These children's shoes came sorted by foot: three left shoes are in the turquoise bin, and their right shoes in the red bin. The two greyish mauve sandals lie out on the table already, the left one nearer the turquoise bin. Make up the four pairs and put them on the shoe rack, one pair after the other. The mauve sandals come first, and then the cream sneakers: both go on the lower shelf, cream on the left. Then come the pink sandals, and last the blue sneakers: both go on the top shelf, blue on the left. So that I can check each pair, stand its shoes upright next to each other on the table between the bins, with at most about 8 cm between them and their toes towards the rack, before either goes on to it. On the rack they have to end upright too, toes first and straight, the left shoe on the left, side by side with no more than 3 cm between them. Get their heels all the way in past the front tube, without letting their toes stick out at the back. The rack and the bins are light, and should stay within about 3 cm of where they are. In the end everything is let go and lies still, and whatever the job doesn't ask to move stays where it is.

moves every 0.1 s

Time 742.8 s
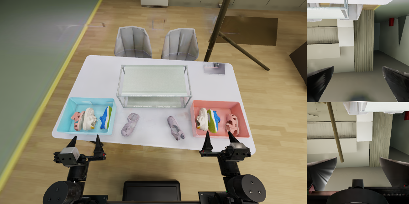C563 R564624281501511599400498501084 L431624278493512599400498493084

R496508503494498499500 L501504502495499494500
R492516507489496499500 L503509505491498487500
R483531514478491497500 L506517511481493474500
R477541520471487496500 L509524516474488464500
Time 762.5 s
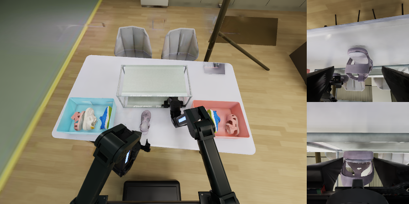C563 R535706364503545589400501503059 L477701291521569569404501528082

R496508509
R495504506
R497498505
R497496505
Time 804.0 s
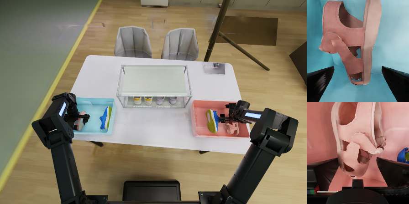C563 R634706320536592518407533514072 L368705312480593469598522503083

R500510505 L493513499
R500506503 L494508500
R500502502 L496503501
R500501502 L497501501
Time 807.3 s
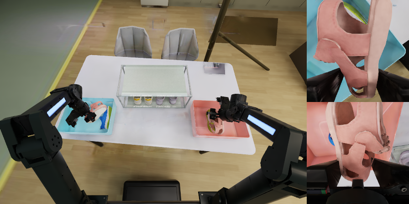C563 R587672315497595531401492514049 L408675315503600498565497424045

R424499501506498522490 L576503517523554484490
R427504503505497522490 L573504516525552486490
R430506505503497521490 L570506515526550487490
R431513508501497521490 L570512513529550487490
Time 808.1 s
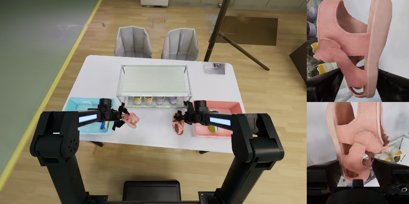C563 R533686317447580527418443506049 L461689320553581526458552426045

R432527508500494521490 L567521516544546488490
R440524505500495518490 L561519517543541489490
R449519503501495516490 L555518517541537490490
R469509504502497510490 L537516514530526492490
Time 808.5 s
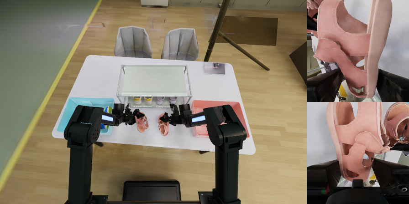C563 R511697318430568522431428502049 L481700324575561527442579481045

R485502503502498506490 L522516508519516495490
R496497503502499503490 L510515505510508496490
R499497502 L507514503507504497490
R499497500 L505507502505503497490
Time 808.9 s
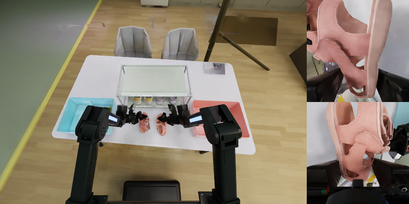C563 R509697319428566522433426501049 L484707326578558526442581493045

R500497500 L505502502504503497490
R500498500 L504498502504502497490
R500498500 L504497501503502498490
R500498500 L504497500503502498490
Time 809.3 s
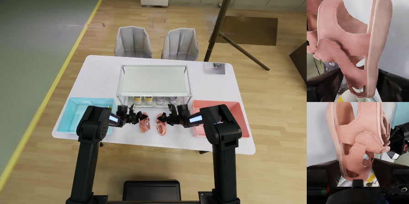C563 R509697319427565522433425501049 L484708326578557526443582494045

L503497500503502498490
L503497500503502498490
L503497500502502498490
L502499499
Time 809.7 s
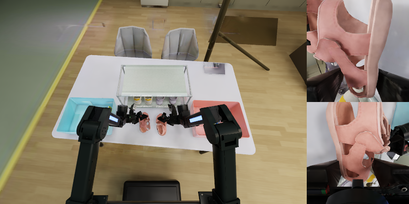C563 R509697318427565522434425501049 L485707326579556526443582496045

hold
hold
hold
hold
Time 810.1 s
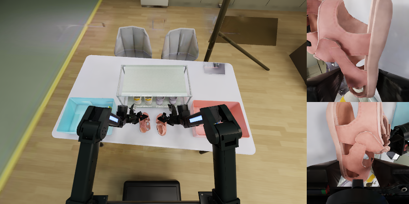C563 R509697318427565522434425500049 L485707326580555526444583496045

R494501504498501495490 L501498501501500500539
R488503508496501490490 L502497501502500499539
R484511509494502487490 L503494501503500499532
R486518506493503486490 L503493500503499498513
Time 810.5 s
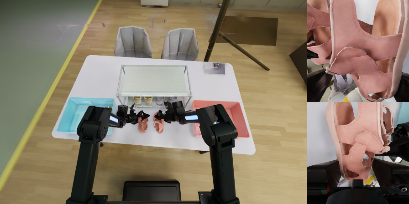C563 R504698323434572521427432502049 L486706326581553527445584499082

R495526501493503490490 L500494500
R500529497495502494490 L498493501502499499500
R503524497497502497490 L489494500
R503517499 L480495498
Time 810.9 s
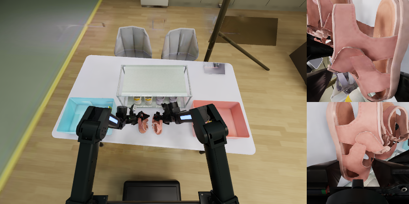C563 R503706322439577518423437506049 L485705325581551528446584501083

R502509501 L470497497
R502506501 L466497495
R502505500 L471490495501500505500
R502505500 L476482495501500510500
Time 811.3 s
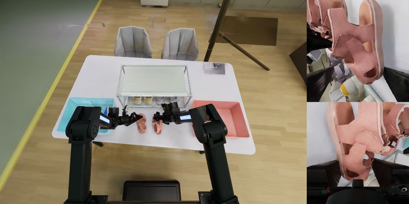C563 R503706322439577518423437505049 L474704323580552529446584500083

R502505500 L482474494504499521500
R502504500 L484472490506496530500
R501502500 L480479478512492541500
L475486468517489548500
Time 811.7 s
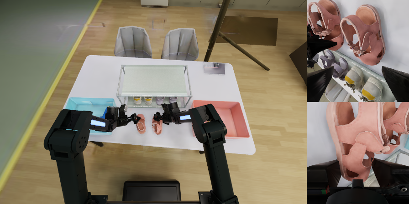C563 R503707322439577519422438506049 L468693316552576538417555505083

L470490464520487549500
L468487468523487546500
L473487481519489533500
L480488491514492522500
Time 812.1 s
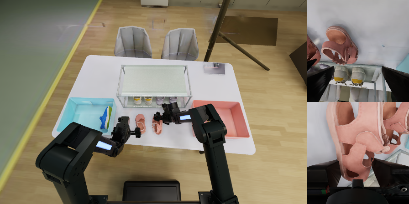C563 R503707322440578519422438507049 L461690303508581558400508503083

L487490500508494511500
L492494502504496505500
L494496503502497502500
L494496502502497502500
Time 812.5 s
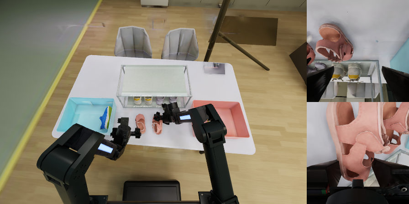C563 R503707322440578519422438507049 L460689302503579562400502502083

L494496502502497502500
L495497502502497501500
L496498501
L498498500
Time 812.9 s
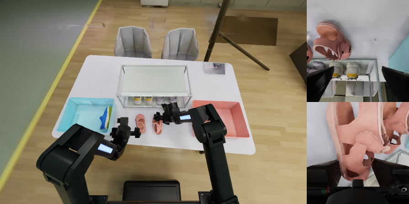C563 R503707322440578519422438507048 L459688303501578563400501500083

L498499500
hold
hold
hold
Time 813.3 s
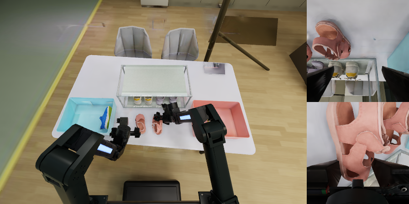C563 R503707322440578519422438507048 L458688303500577563400501499083

R499499500500500499536
R498498500499500499536
R496497500499500498529
R495496500498500498510
